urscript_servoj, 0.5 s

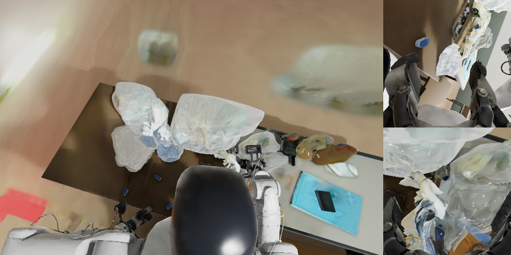R joints -89 -75 91 -126 -75 1 63, 462 -250 227, 82 11 -57, 13 -99 1, 120. L joints 84 -5 -8 -122 -29 -31 27, 186 226 117, 67 -56 -49, 37 -31 87, 64. Camera 33 29 1273, 48 2 -88, 6 -100 2
servoj([-1.5517, -1.3036, 1.5939, -2.2025, -1.3042, 0.0139, 1.0975]) # right
rq_move(0) # right
servoj([1.4649, -0.0944, -0.1317, -2.1226, -0.5128, -0.5331, 0.4759]) # left
rq_move(120) # left

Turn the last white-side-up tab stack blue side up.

servoj([1.4742, -0.0013, -0.1250, -2.1752, -0.5150, -0.5774, 0.4732]) # left
rq_move(108) # left
